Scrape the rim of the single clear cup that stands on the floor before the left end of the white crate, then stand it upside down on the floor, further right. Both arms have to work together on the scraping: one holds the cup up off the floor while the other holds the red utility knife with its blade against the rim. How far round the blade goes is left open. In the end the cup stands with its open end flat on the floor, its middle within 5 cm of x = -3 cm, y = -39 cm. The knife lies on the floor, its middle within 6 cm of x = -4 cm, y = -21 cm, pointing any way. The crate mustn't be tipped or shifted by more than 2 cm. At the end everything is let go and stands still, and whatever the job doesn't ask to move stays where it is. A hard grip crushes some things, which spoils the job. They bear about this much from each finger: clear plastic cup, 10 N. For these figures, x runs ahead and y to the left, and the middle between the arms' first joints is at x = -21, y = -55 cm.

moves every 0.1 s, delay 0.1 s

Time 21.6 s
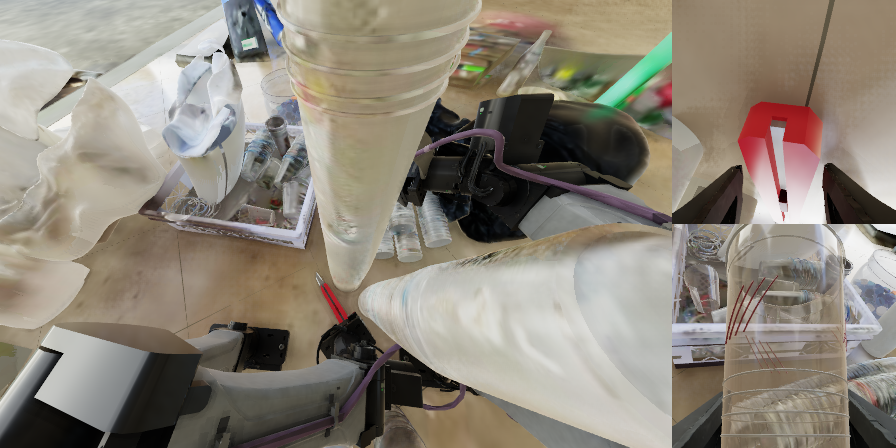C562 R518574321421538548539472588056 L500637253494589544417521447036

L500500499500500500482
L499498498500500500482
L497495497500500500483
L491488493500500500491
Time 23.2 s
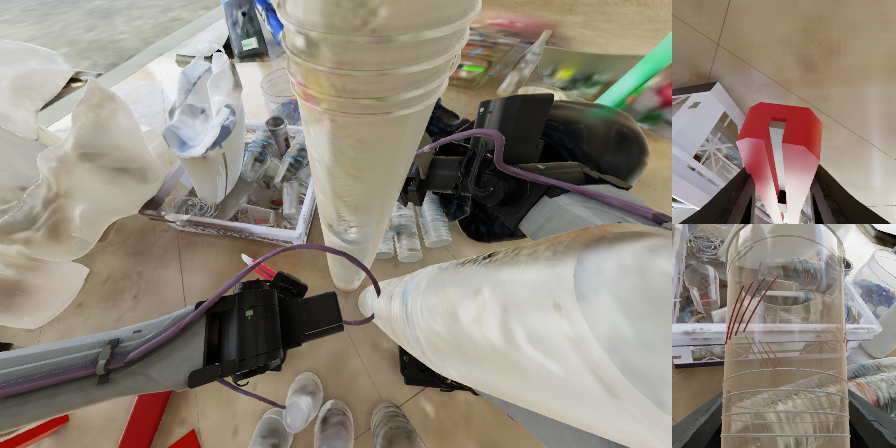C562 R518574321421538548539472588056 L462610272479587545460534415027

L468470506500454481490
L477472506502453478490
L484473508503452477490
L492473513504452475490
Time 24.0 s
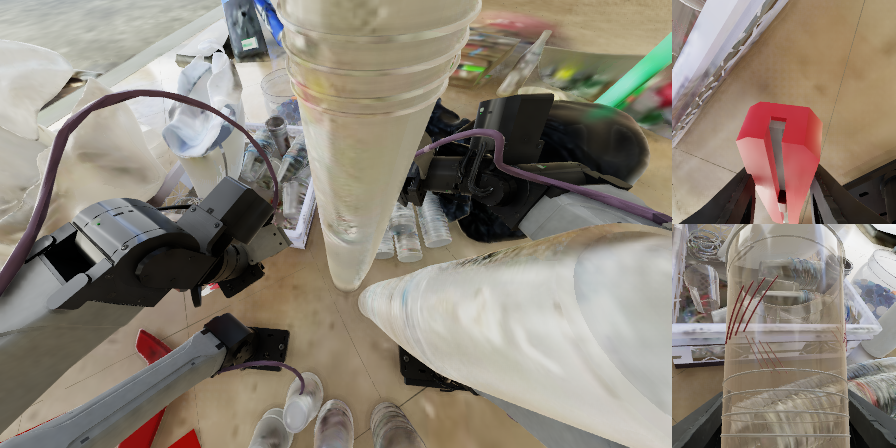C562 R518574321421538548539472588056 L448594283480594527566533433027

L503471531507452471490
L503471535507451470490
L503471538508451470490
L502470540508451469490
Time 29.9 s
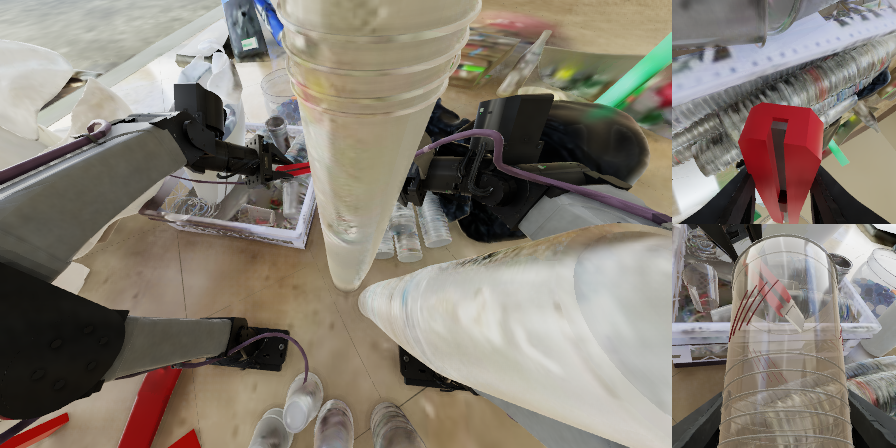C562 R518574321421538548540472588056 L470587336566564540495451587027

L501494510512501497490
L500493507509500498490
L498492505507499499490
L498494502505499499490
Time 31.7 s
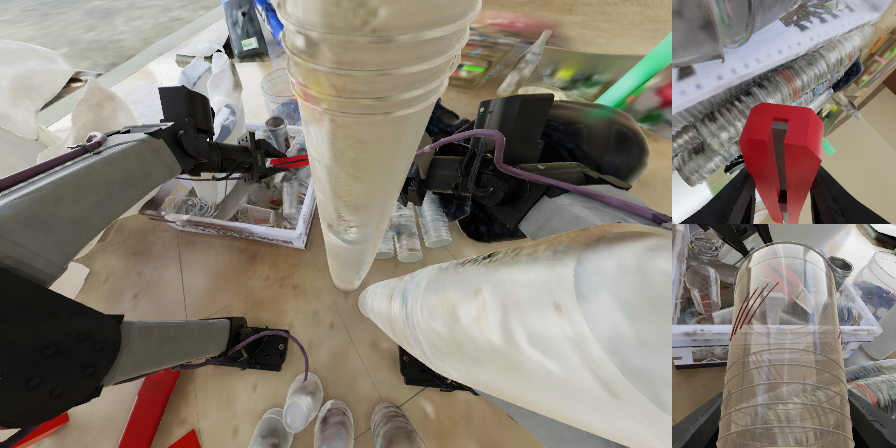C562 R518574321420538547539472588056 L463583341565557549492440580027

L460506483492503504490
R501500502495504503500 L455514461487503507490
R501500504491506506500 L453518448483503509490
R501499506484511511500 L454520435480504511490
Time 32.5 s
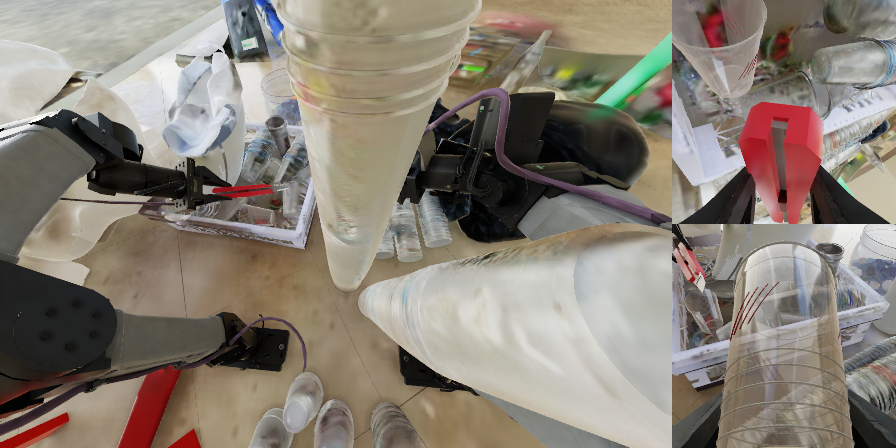C562 R518573323422537551556504583056 L428591317548580535497462592027

R500498516465523529500 L465535418469509505490
R501498517464524532500 L467548423466506500490
R501498518462525534500 L468558428463502497490
R501499519462525536500 L469564439465496496490
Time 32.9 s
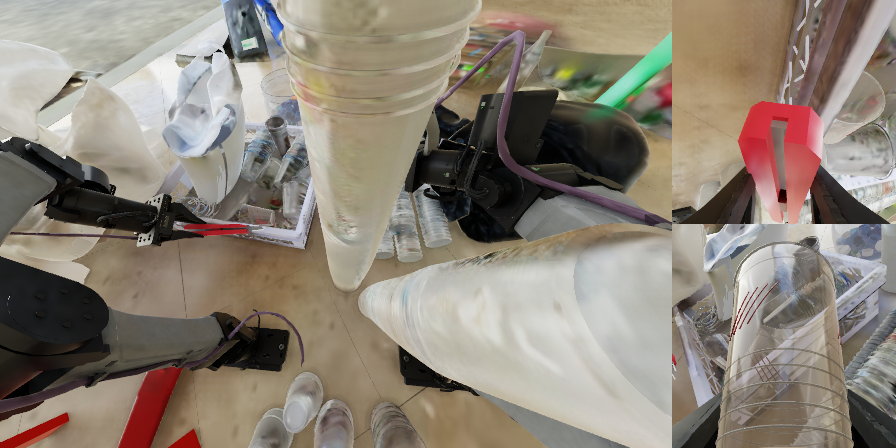C562 R518571326425534557565547559056 L413604297542590513497487599027

R501499520461526538500 L469565447468492497490
R502499520462525539500 L472563459474489499490
R502499520463525539500 L474561468477488501490
R502498520465523539500 L486550478484492501490
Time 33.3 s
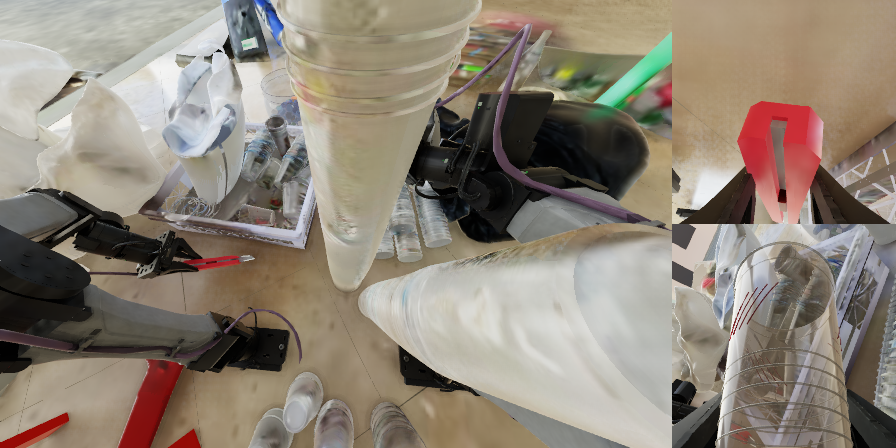C562 R518570330428531562551584518056 L402624284543590496484512598027

R502497519467522539500 L495540485489496499490
R502497518470520537500 L503527489492499498490
R503497517473519534500 L506521491493500496490
R502498515478516529500 L509515490493500495490
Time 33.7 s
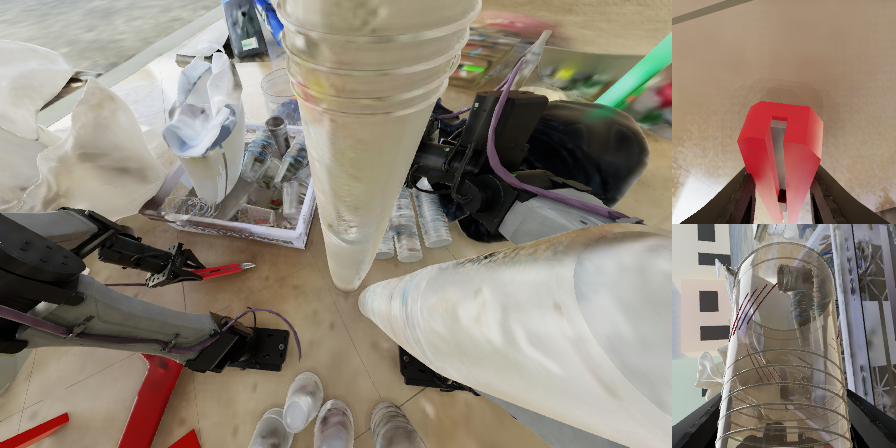C562 R518568334431527568518596479056 L398635283539592495480514597027

R502499513482514525500 L511511489493500494490
R502500511489509517500 L512507488492500493490
R502501509494506510500 L511506488492501494490
R502501508498504505500 L511506488492501494490
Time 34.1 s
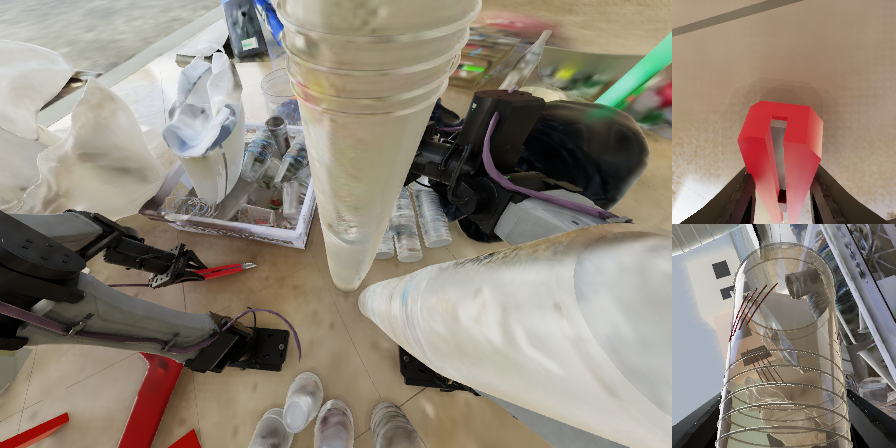C562 R519567335433525570496593463056 L398636284539592495479514597027

R501502507501502502500 L511506488492501494490
R501502506 L511506488492501494490
R501502506 L510504489493501495490
R501503505 L508501491495501496490
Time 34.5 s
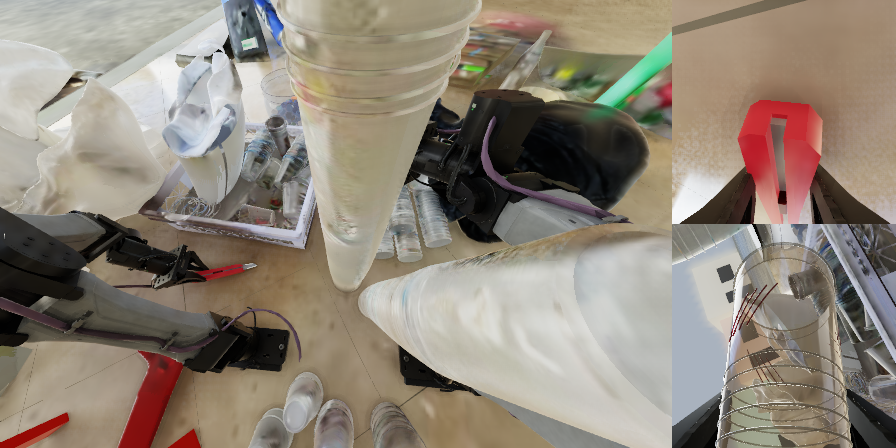C562 R519568336434524571493592462056 L399637283541591493479517596027

R501501503 L506501492496501497490
L505501494497501497490
L505501495497501498490
L504501496
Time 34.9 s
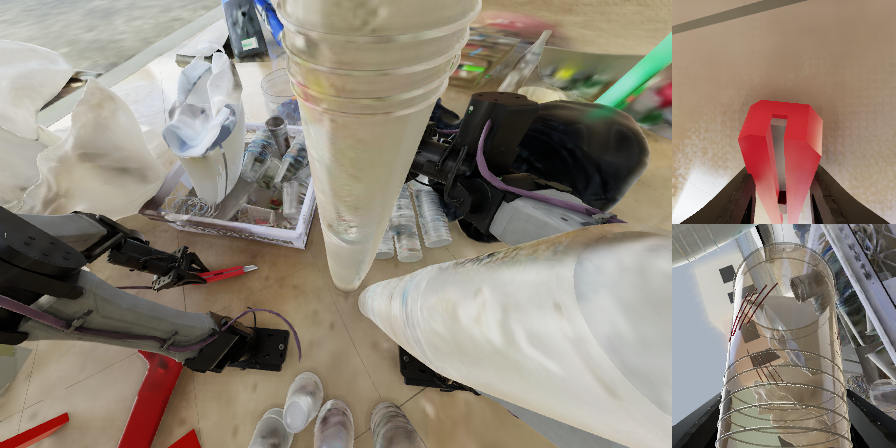C562 R519568337434523572493593464056 L400637281543590490480520596027

L502501498
L502501498
hold
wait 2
L501500500500500499540
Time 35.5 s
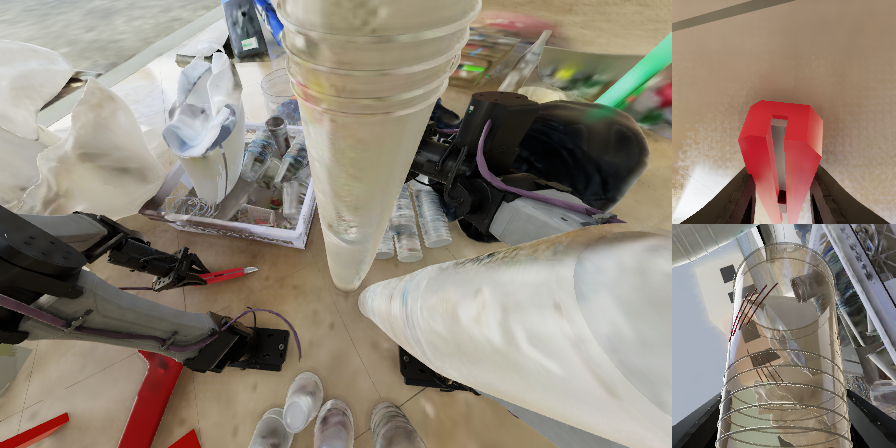C562 R519568337434523572494593464056 L401637281543590489480521596027

L501499500500500499540
L500493502501500500540
L495491509505499502525
L494481510505499503517
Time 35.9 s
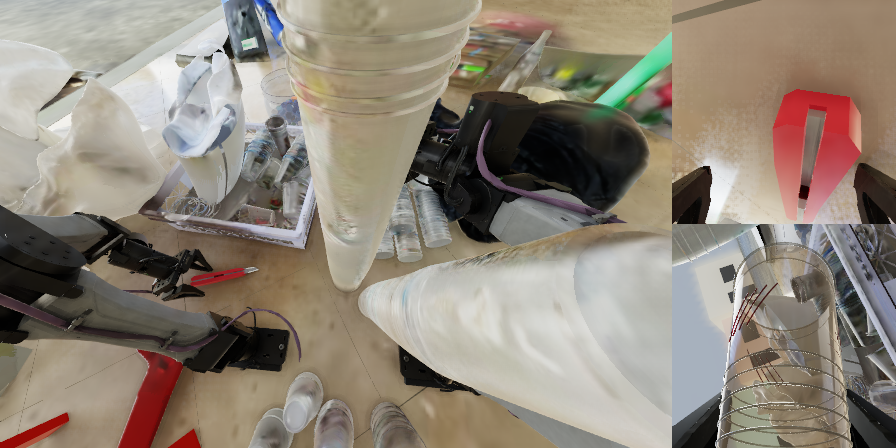C562 R519568337434523572494593464056 L403636277547587484482527595084

L492471512507499504505
L494457516513509506500
L498444518519519507500
L505436520525532509500
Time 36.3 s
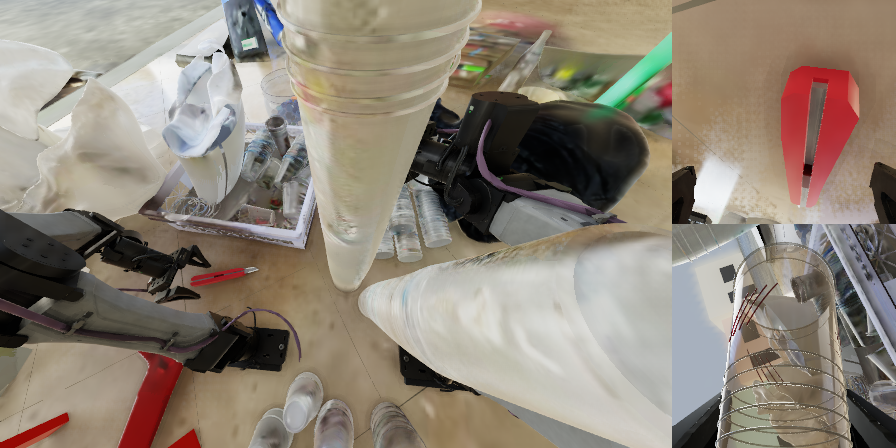C562 R519568337434523572494593464056 L402629279543589486487522597089

L511435520529541509500
L517438522532546509500
L520440523533548510500
L524445528535549511500
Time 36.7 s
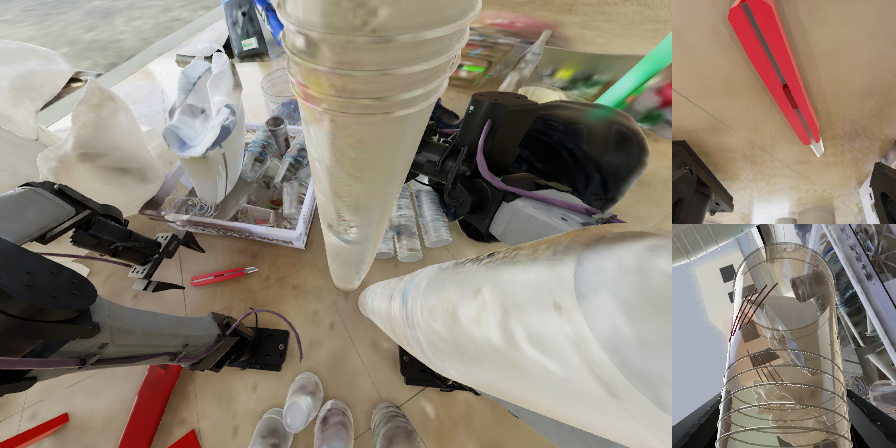C562 R519568337434523572494593464056 L407613283529595493528499596089

L527448532536549511500
L530453538538549511500
L531457542539549511500
L534460547541549511500
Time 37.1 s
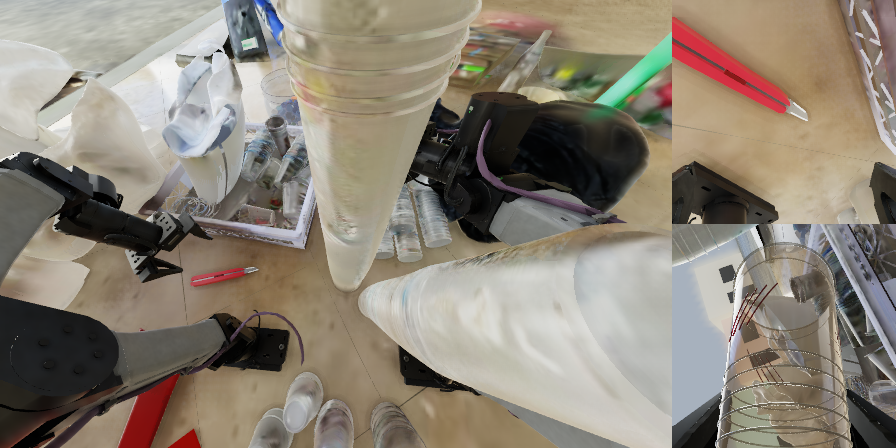C562 R519568337434523571494593464056 L416601290521598508570480568089

L536463551542549511500
L539465554543549510500
L542465555544549510500
L544463556546549510500
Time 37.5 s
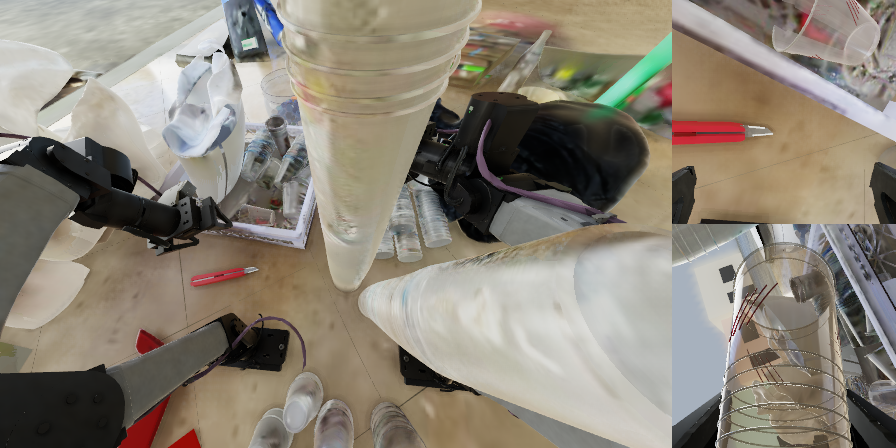C562 R519568337434523571494593464056 L429596301522594526594473519089

L547460556547549510500
L550456555549548510500
L553454554550548509500
L556452551551548509500
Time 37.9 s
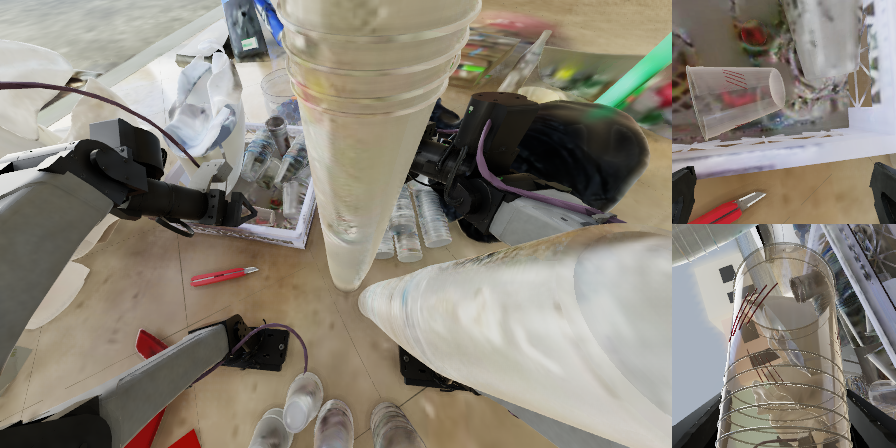C562 R519568337434523571494593464056 L443592312531585541592482466089

L559448549553548509500
L562446545554547509500
L563443541556546509500
L564442537557545509500
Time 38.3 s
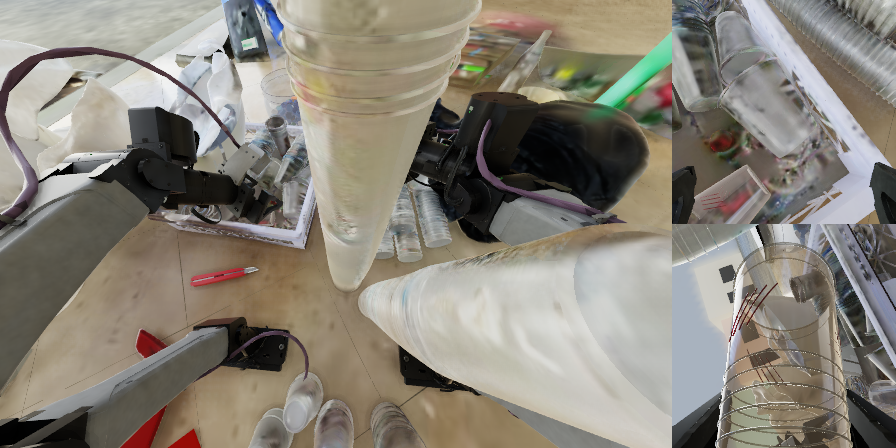C562 R519568337434523571494593464056 L461587322546572552568509427089

L565441534558544509500
L565440530559543509500
L565440526561541509500
L562439521562538509500
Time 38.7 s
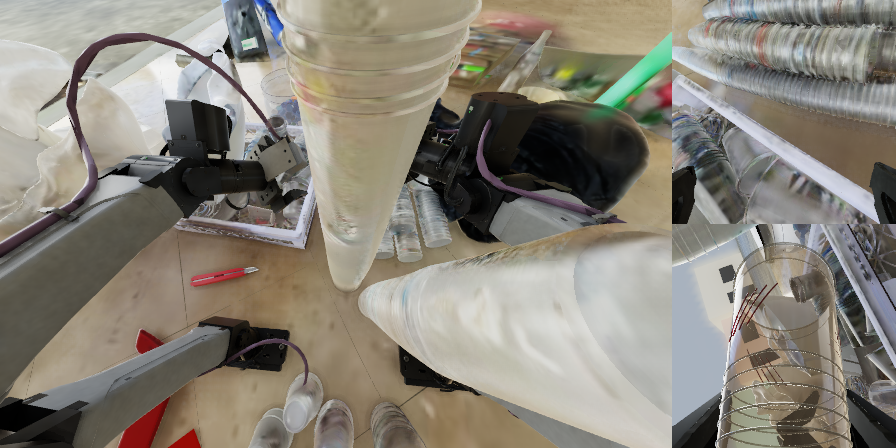C562 R519568337434523571494593464056 L479582330561556556531548418089

L560438517562536509500
L554439514559531508500
L550441512555527506500
L539448512543519502500
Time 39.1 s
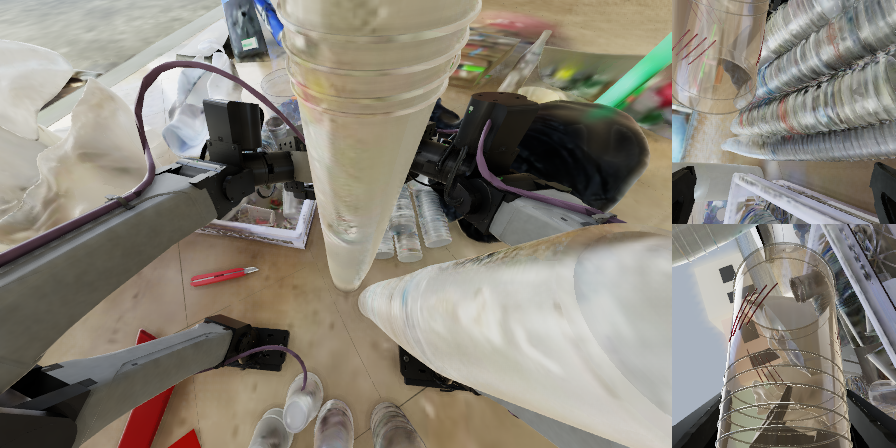C562 R519568337434523571494593464056 L495577334572542555499580440089

L532454513532513498500
L520455510524508496500
L513453507520506494500
L509449505519505493500
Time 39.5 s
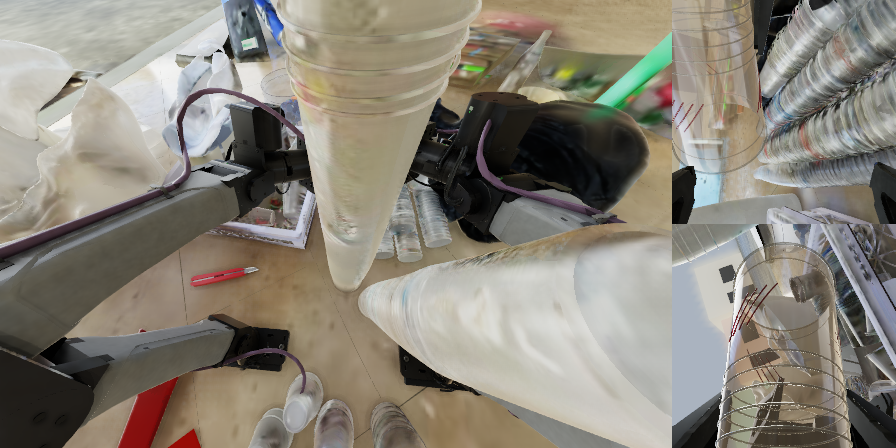C562 R519568337434523571494593464056 L501578336575539553491586450089

L508449504518504493500
L508451503517504493500
L508452503516504494500
L507456501515504494500
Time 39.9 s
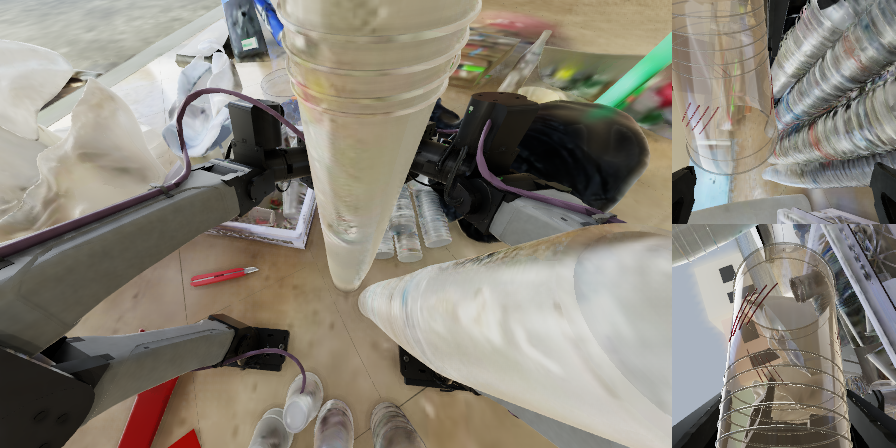C562 R519568337434523571494593464056 L502574337576534555492589455089

L506466499511504495500
L503479497507503497500
L502489497504502498500
L501497498
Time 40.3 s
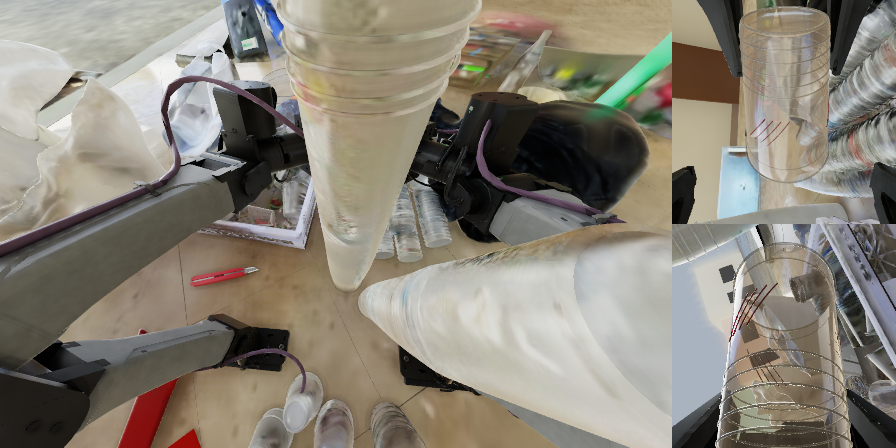C562 R519568337434523571494593464056 L503565337579525556495593465089

L500501499
L499504500
L499504500
L499504500
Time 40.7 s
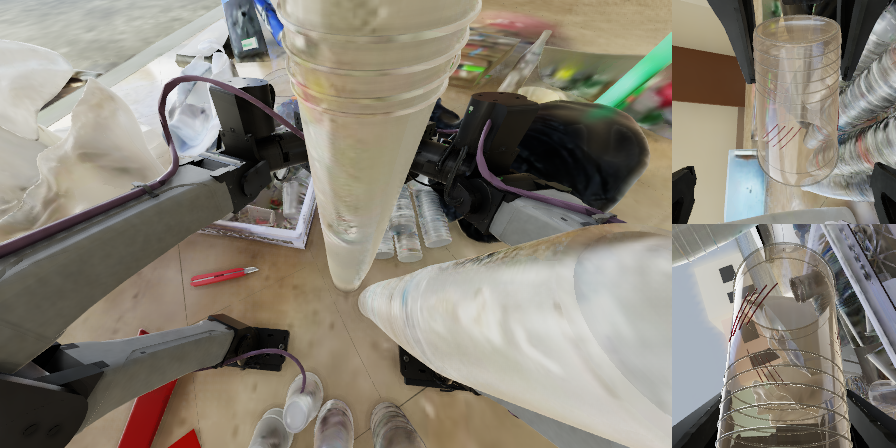C562 R519568337434523571494593464056 L503564337580524555495594466089

L499504500
L499504500
L499504500
L499504500
L499504500
L504508504
L510512508498498500500
L520517515497498500500
L527521522497497500500
L526517526498497500500
L522505526501496499500
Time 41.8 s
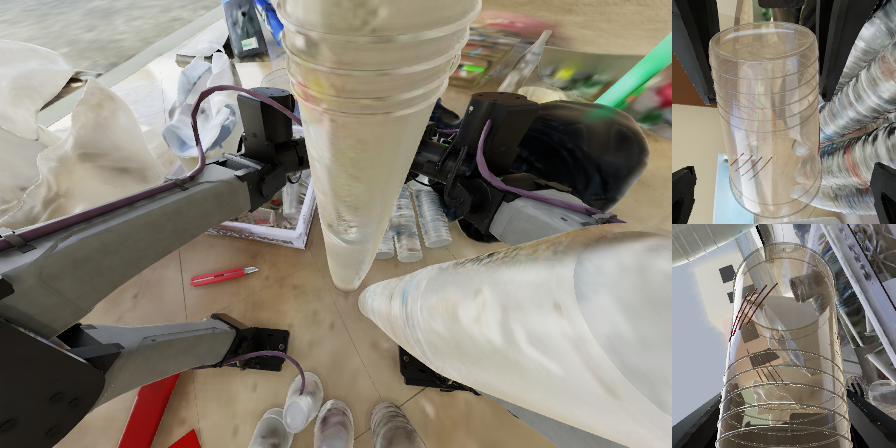C562 R519568337434523571494593464056 L511573340580529553493592461089

L517495523503496498500
L515493520503497497500
L513496517502498498500
L511499516502498498500
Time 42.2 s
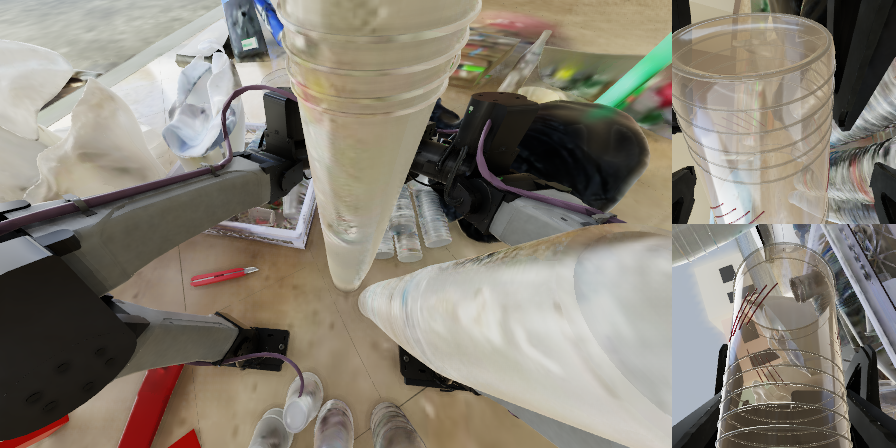C562 R519568337434523571494593464056 L516573344579528555494592462089

L508498512502498499500
L505497510
L503495509
L503496509
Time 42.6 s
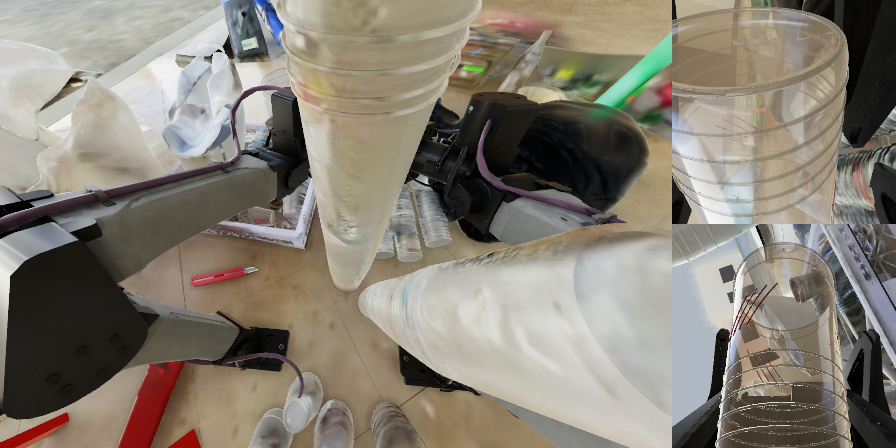C562 R519568337434523571494593464056 L517573345579528555494592462089

L503497508
L503497508
L503498506
L502499504
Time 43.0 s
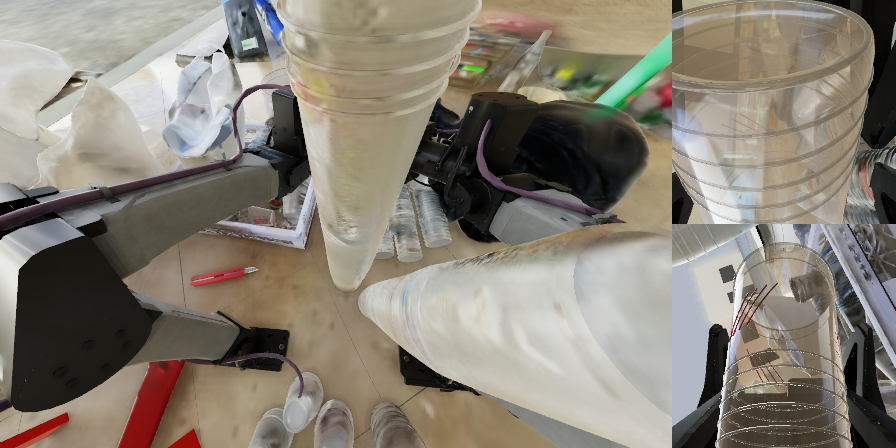C562 R519568337434523571494593464056 L517573347578527556495593463089

hold
hold
hold
hold
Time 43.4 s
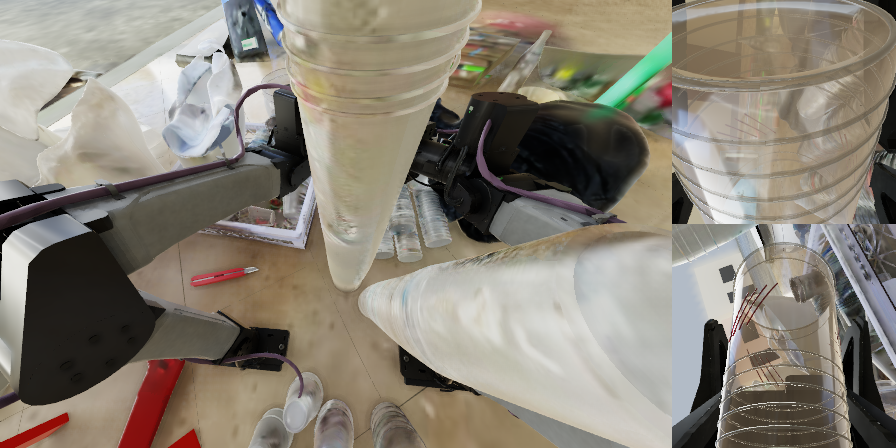C562 R519568337434523571494593464056 L518572348578526557496593464089

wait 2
L500500499499500500495
L500500499499500500495
L500500499499500500495
L499501499499500500495
L499501499499500500495
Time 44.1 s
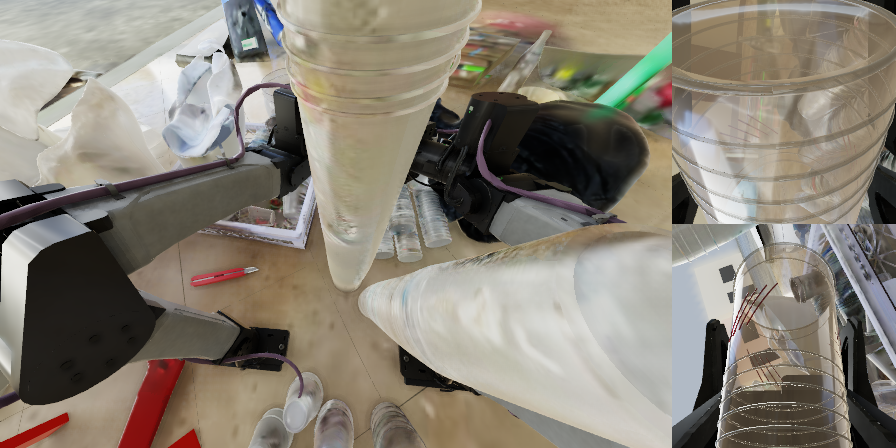C562 R519568337434523571494593464056 L518572348578526557496593463082

L499501499500500500495
L499501499500500500495
L499501499500500500495
L499501499500500500495
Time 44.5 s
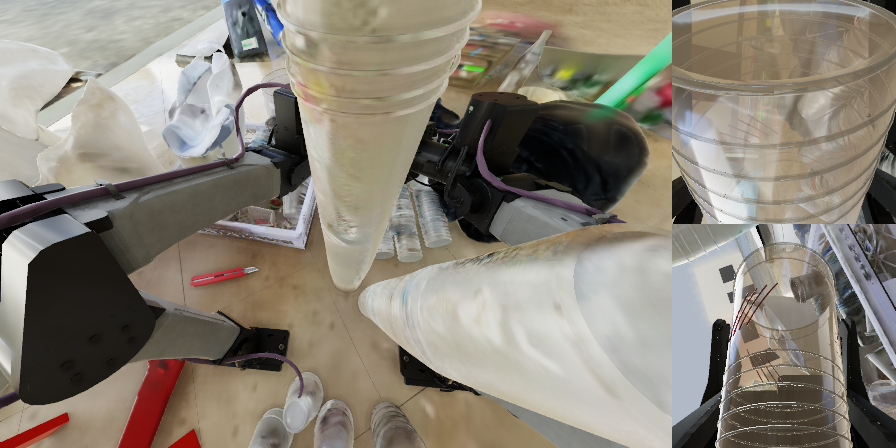C562 R519568337434523571494593464056 L518572348578526557496593463075

L500501499500500500495
L499501499500500500495
L499501499500500500495
L499501499500500500495
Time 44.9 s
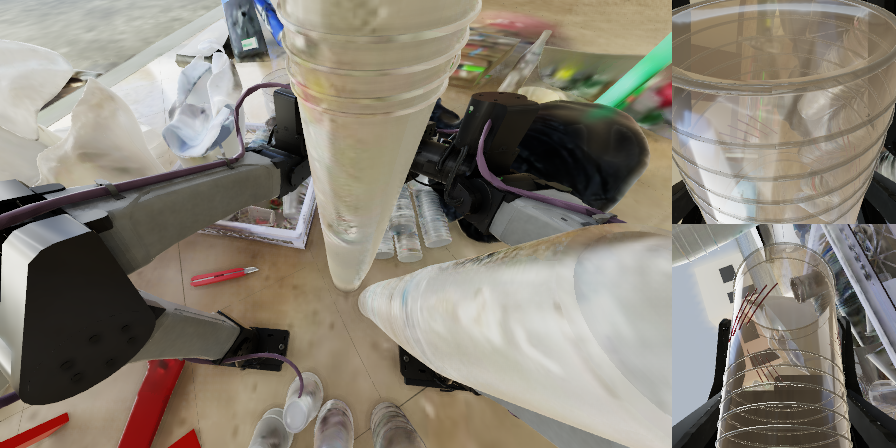C562 R519568337434523572494593464056 L518572347578526557496593463068

L499501499500500500495
L499501499500500500495
L499501499500500500495
L499501500500500500509
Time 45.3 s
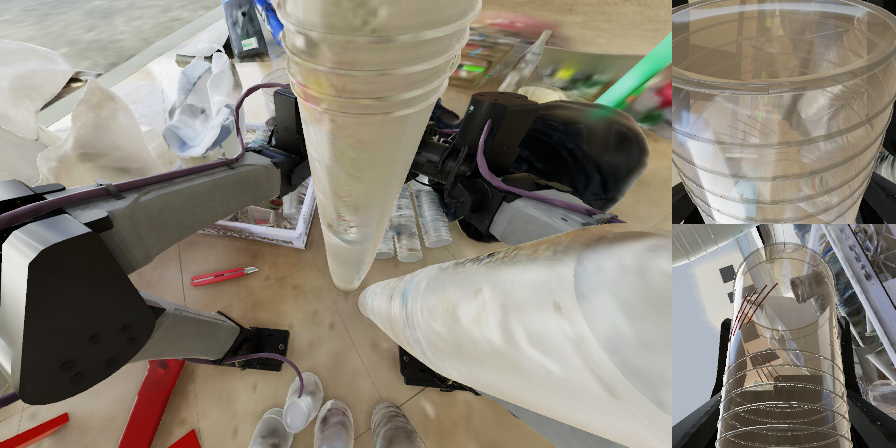C562 R519568337434523572494593464056 L518572347578526557496593463067

hold
hold
hold
R500500501500500500524
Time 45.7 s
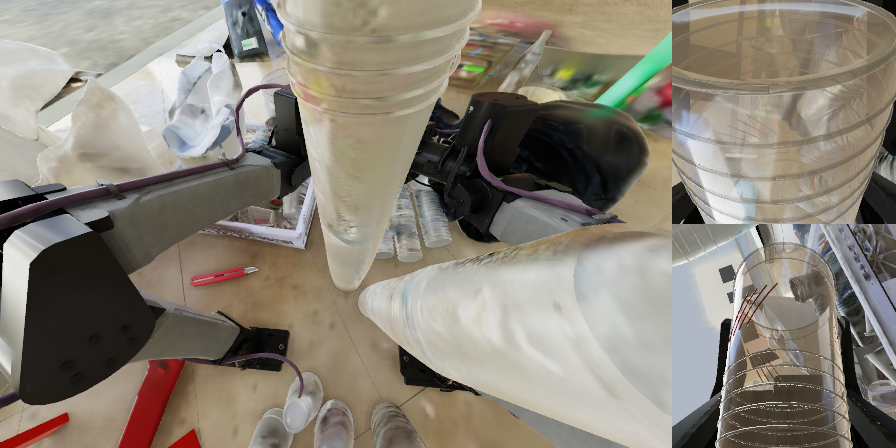C562 R519568337434524571494593464056 L518572347578526557496593463068

R500500501500500500524
R500500500500500500513
L501498500
L501498500
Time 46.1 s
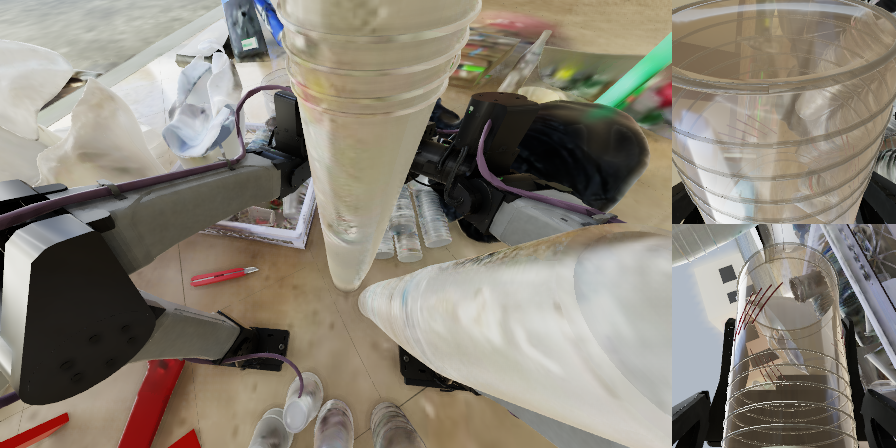C562 R519568337434524571494593464079 L518573347578526557496593463068

L500498500
R501499497 L499498502
R502498494 L499499503
R505495488 L498499503
R507494482 L497499503
R509495479 L488497498
R508497478 L480495492
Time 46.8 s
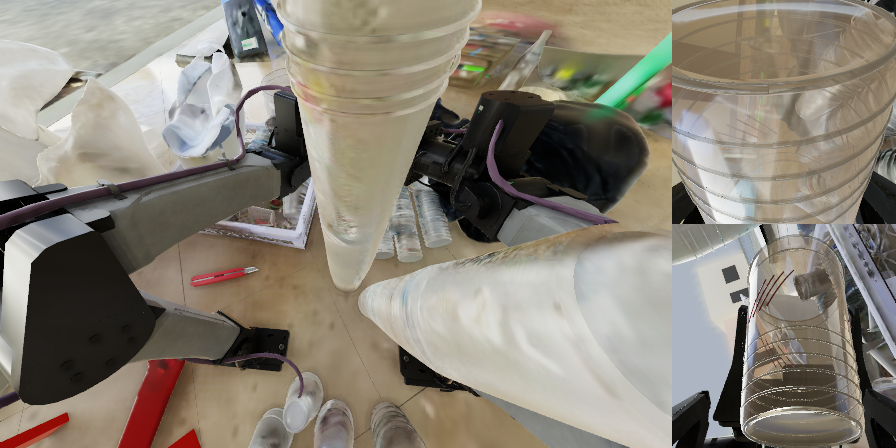C562 R521564333435522573493594466079 L517573347578526556496593463068

R505501482497499500500 L468498475492504501500
R503504485497498500500 L460499460483508501500
R502507491497498499500 L453504441471511499500
R501508494497498499500 L451514426461512497500
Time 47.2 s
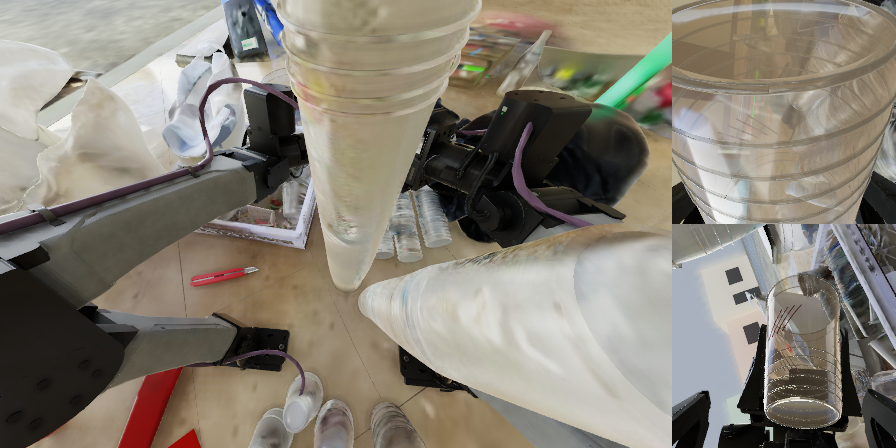C562 R523563329435522573493594466079 L504569340580530553496589456068

R499507496497498499500 L453519418454511493500
R499505496 L456518415450509490500
R499505496 L460515414449505486500
R499503497 L465512412448502482500
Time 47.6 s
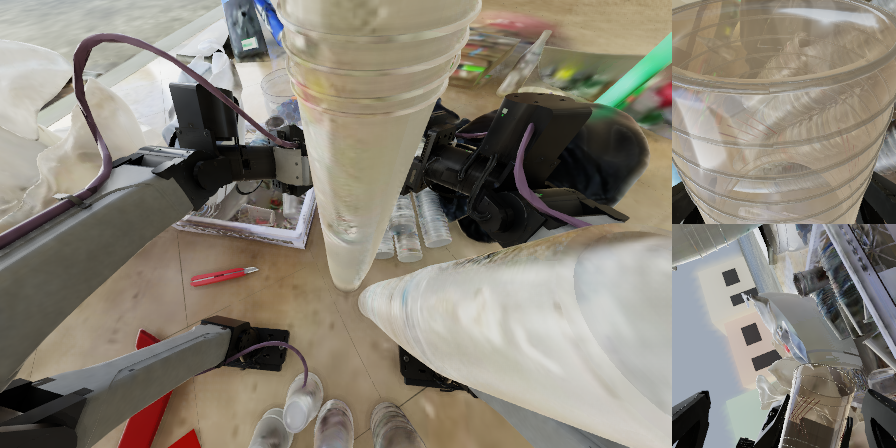C562 R523564329435523573493593464079 L486571320584541537499567426068

R499502497 L473514411448499479500
R500501498 L479514412449496477500
L486523420451493477500
L490527428455491478500
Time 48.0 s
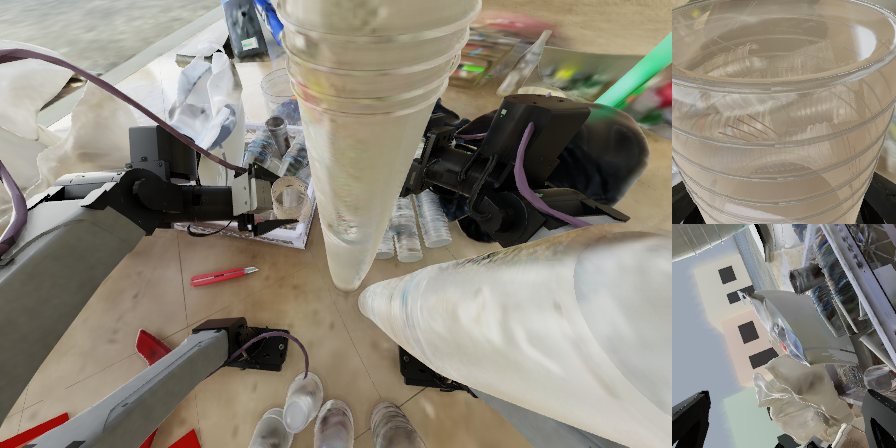C562 R522564328434524571494593463079 L476577298588539526515529405068

L494539443463491481500
L496546456470491483500
L497550472485494487500
L496549486499495491500
